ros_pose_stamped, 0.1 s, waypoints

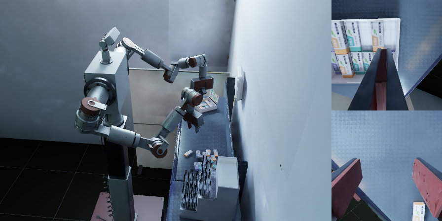R 509 -43 93, 17 20 -97, 76 -65 0, 51. L 551 300 99, 0 0 -100, -89 -45 0, 0. Camera 496 -1561 1259, -8 82 -56, 99 10 0
right_pose: {position: {x: 0.5093, y: -0.0425, z: 0.0929}, orientation: {x: -0.901, y: -0.414, z: -0.120, w: 0.056}}
right_gripper: {position: 0.0509}
left_pose: {position: {x: 0.5505, y: 0.3004, z: 0.0987}, orientation: {x: -0.853, y: 0.522, z: 0.000, w: 0.001}}
left_gripper: {position: 0.0000}

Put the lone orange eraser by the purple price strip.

right_pose: {position: {x: 0.4936, y: -0.1293, z: 0.0921}, orientation: {x: -0.907, y: -0.410, z: -0.094, w: 0.040}}
right_gripper: {position: 0.0441}
left_pose: {position: {x: 0.5521, y: 0.2988, z: 0.0679}, orientation: {x: -0.857, y: 0.516, z: 0.002, w: 0.004}}
